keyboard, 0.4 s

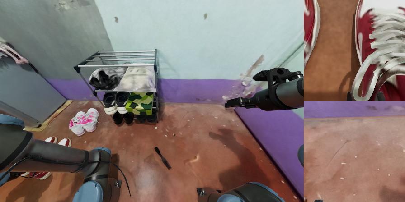R 394 332 266, 4 86 50, 100 1 -8, 87. L -804 706 97, 2 88 47, 100 0 -5, 25. Camera 762, -3 72 69, 100 4 0

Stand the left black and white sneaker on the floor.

L> r2 s1 z16
